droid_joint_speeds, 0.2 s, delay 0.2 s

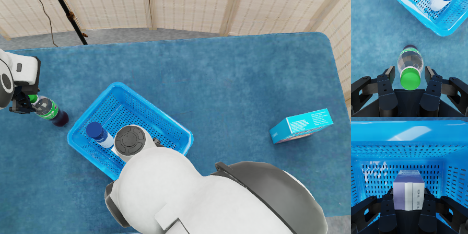R joints 43 43 -4 -127 6 171 118, 399 63 63, 1 -2 -100, -78 62 -2, 37. L joints 1 27 12 -120 -9 147 63, 565 380 222, 0 0 -100, -100 -1 0, 52. Camera 263 -25 974, 29 -1 -96, -3 -100 0

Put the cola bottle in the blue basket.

[-0.01, 0.00, 0.01, -0.02, 0.00, 0.03, -0.01, 0.22, -0.02, -0.04, 0.02, -0.01, 0.02, -0.02, -0.04, 1.00]
